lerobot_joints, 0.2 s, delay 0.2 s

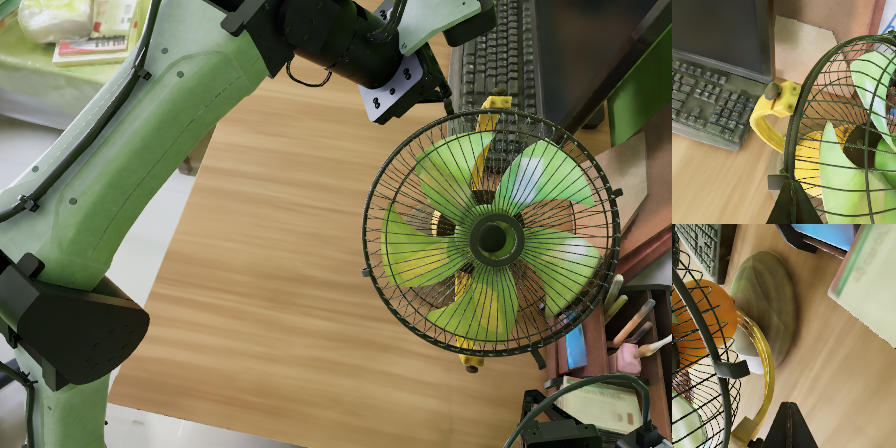R joints -38 16 18 -46 -36 44, 187 -253 123, 82 10 -57, -51 -35 -79, 0. L joints -27 122 137 -62 29 27, 436 -86 312, 31 -70 -64, -91 -41 0, 0. Camera 77 -49 674, 46 9 -88, 19 -98 0
{"right_j1.pos": -38.4, "right_j2.pos": 16.3, "right_j3.pos": 18.4, "right_j4.pos": -46.3, "right_j5.pos": -35.9, "right_j6.pos": 43.6, "right_grip.pos": 0, "left_j1.pos": -27.1, "left_j2.pos": 122.0, "left_j3.pos": 137.4, "left_j4.pos": -62.2, "left_j5.pos": 28.5, "left_j6.pos": 27.3, "left_grip.pos": 0}

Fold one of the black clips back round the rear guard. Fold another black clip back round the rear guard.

{"right_j1.pos": -37.5, "right_j2.pos": 15.1, "right_j3.pos": 19.8, "right_j4.pos": -38.0, "right_j5.pos": -39.4, "right_j6.pos": 41.7, "right_grip.pos": 0, "left_j1.pos": -27.0, "left_j2.pos": 123.8, "left_j3.pos": 139.9, "left_j4.pos": -63.6, "left_j5.pos": 30.1, "left_j6.pos": 28.1, "left_grip.pos": 0}
